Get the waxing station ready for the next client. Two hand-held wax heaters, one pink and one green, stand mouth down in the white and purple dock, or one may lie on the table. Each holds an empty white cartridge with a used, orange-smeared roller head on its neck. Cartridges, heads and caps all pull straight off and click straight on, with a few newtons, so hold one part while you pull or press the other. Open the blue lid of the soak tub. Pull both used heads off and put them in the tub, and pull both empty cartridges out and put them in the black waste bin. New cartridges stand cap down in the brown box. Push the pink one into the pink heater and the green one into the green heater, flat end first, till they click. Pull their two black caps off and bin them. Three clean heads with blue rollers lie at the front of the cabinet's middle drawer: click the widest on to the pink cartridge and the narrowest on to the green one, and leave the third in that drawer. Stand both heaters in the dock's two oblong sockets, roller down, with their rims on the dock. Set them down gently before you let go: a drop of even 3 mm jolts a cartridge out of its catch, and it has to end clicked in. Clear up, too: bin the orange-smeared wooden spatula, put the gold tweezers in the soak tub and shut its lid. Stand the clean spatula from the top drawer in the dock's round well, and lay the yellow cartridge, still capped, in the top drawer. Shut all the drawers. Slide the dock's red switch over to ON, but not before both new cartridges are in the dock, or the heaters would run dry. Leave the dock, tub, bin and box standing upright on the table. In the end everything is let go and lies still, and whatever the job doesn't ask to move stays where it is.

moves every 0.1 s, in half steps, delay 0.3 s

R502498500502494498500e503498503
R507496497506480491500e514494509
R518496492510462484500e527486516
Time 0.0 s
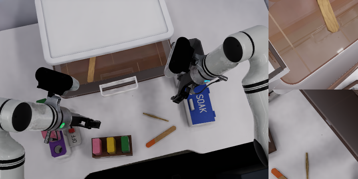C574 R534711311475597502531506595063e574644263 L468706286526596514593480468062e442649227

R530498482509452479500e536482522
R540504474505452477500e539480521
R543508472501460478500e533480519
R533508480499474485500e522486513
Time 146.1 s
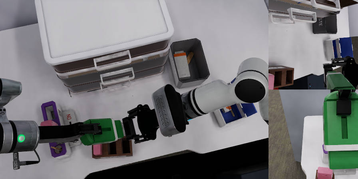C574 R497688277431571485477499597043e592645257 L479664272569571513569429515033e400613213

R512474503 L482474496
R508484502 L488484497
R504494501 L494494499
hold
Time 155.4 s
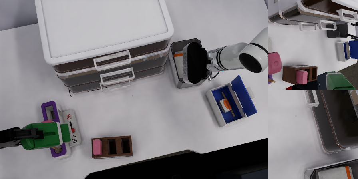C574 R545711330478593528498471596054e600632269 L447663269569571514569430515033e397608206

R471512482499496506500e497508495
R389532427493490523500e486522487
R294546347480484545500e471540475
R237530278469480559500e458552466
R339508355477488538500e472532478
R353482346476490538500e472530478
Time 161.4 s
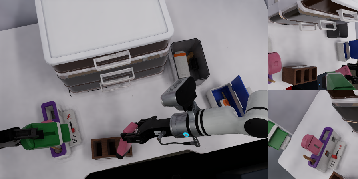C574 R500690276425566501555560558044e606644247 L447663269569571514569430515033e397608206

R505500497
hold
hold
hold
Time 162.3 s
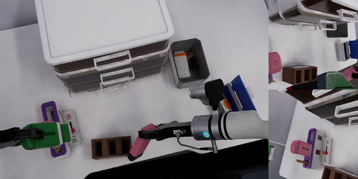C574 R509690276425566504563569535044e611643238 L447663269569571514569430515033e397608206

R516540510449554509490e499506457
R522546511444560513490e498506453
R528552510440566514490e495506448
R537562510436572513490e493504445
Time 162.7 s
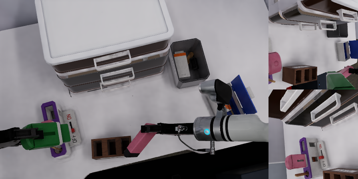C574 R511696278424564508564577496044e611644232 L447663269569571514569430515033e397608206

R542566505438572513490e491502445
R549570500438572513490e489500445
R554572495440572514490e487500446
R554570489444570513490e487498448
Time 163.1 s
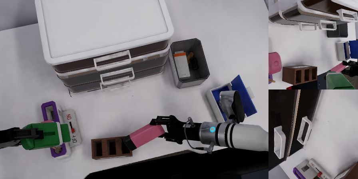C574 R518707281424563518539566435044e610645222 L447663269569571514569430515033e397608206

R555568483446568513490e486496452
R554564479455562511490e487496456
R548556476461554508490e488494463
R540546478468544507490e488496471
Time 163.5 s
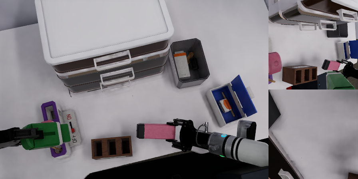C574 R529721280430566529490531405044e608645212 L447663269569571514569430515033e397608206

R530534482478532506490e490498479
R517520487487518503490e495498487
R506508493494506501490e497500495
hold
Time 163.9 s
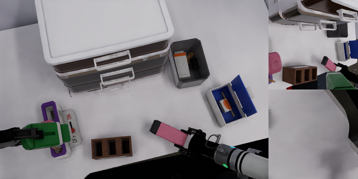C574 R539732276438570535455504411044e606644205 L447663269569571514569430515033e397608206

hold
hold
hold
R500512500502500502490
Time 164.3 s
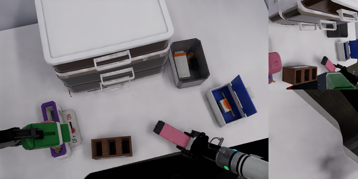C574 R540734275439571535450500413044e605644204 L447663269569571514569430515033e397608206

R500524500
R500530500500502502490
R497526503502502502490
R500528502501502504490
R498518502
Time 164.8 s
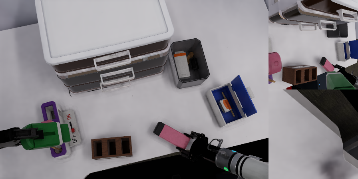C574 R540737275438570535450500413044e604645204 L447663269569571514569430515033e397608206

R496512501
R496512501
R498510500500500500514e506500511
R498502500500500500514e510498508
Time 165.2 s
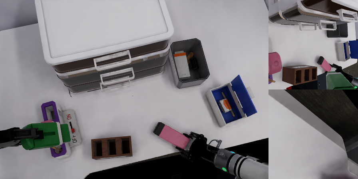C574 R540742275438569537450500414044e601647206 L447663269569571514569430515033e397608206

R504500501500500500512
R504502501
hold
hold
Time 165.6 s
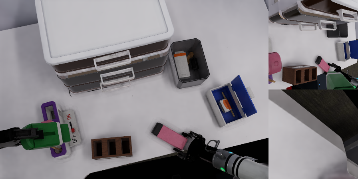C574 R540743275437569537449500414055e601648207 L447663269569571514569430515033e397608206

hold
R500488500500500500506
R500476500500500500506
R504472501
R506474499
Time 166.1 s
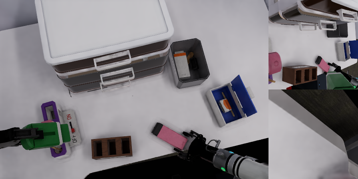C574 R540742275437568537449499414058e601647207 L447663269569571514569430515033e397608206

R504472499
R504472499
R506474499
R506480499
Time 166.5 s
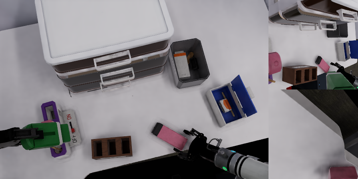C574 R539737275437568537449499414062e605645205 L447663269569571514569430515033e397608206

R504490499
hold
hold
hold
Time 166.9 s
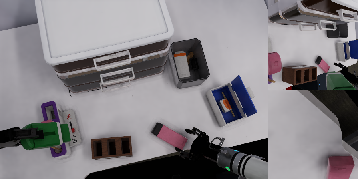C574 R540732275437568537449500414062e608643204 L447663269569571514569430515033e397608206

R498500500500498500500e503500505
R485494505500492500500e504504517
R465486513500486502500e505510534
R447480519501478504500e503514552
R436476521503470505500e502516568
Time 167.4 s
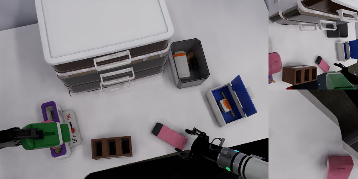C574 R539732275437569536450500413062e608643206 L447663269569571514569430515033e397608206

R434474523502468500500e499516580
R432472522501466496500e497514591
R431468524504460493500e490510602
R435468525504460489500e480504610
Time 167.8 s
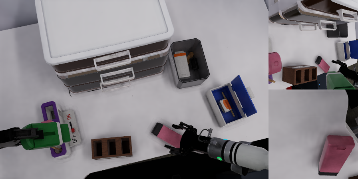C574 R529728278430567525465498406062e609645216 L447663269569571514569430515033e397608206

R444468533507464485500e474496613
R453468537508466481500e466488611
R460466545511468476500e458480610
R464462554516474475500e451472604
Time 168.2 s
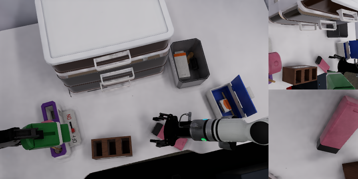C574 R515722283430571507489500401062e606647237 L447663269569571514569430515033e397608206

R467456560518480475500e449466595
R472452562520484476500e445462584
R474448564522488476500e445460574
R474448562521492480500e448458562
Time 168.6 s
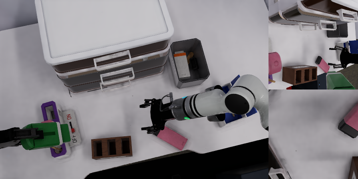C574 R508715292443582501509507401062e598642258 L447663269569571514569430515033e397608206

R476448556520496484500e453462549
R482454547517498487500e461468537
R485462534514498491500e470474526
R491476521510500494500e483484515
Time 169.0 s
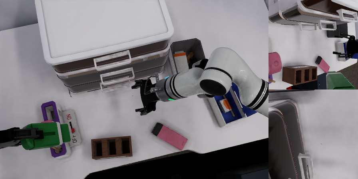C574 R503705304456589509517518403062e587635272 L447663269569571514569430515033e397608206

R496490507e492494507
hold
hold
hold
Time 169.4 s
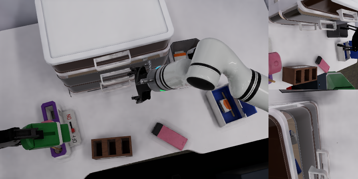C574 R500699310461591516519525405062e582630277 L447663269569571514569430515033e397608206

hold
R496510501
R491522504
R491518502
R489518502
R489522506
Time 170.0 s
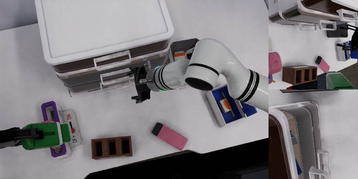C574 R500700310462591517519525405062e581631277 L447663269569571514569430515033e397608206

R491520504
R489520504
R487524503
R487526503
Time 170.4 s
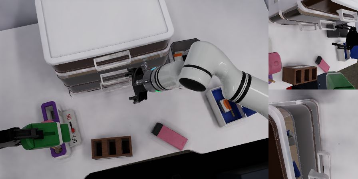C574 R498704311462591517519525405062e579632276 L447663269569571514569430515033e397608206

R491516502
R498506489
R503500476
R507502469
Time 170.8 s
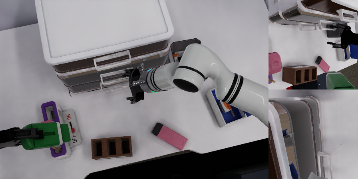C574 R496709312462591517519525405062e577633275 L447663269569571514569430515033e397608206

R509504469
R509504469
R511504468
R511504468
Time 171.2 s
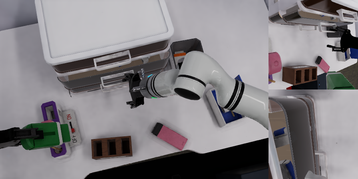C574 R497709308461591517519526405063e578635274 L447663269569571514569430515033e397608206

R509502469
R509502469
R511504470
R509504469
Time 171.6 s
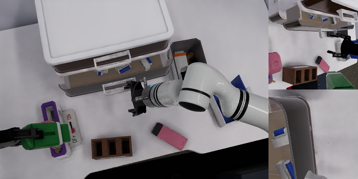C574 R498709302461591517519526405063e581637272 L447663269569571514569430515033e397608206

R509504467
R511504468
R511504468
R509504467
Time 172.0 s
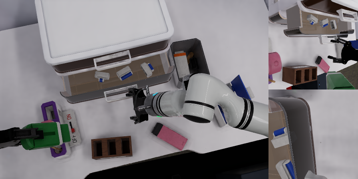C574 R499709297461591517519526405063e583639269 L447663269569571514569430515033e397608206

R509504467
R511504468
R511504468
R509504467
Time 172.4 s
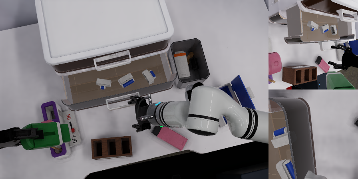C574 R501709291461591517519526405063e585640267 L447663269569571514569430515033e397608206

R509504467
R509504469
R508504471
R508504473
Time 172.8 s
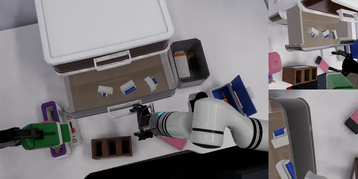C574 R502709285461590517519526405063e587642264 L447663269569571514569430515033e397608206

R507502475
R507502477
R506504483
R504498493
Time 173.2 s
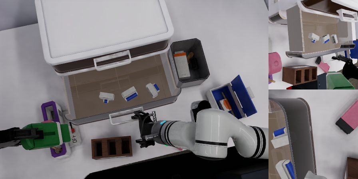C574 R503709281461591517519526405063e588643262 L447663269569571514569430515033e397608206

R502490500
R502480502e501488516
R500472502
R500470502
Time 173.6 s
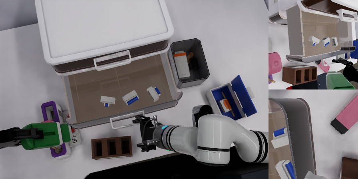C574 R504708278462591517519526405063e588644262 L447663269569571514569430515033e397608206

R500472502
R500484502
R500494500
hold
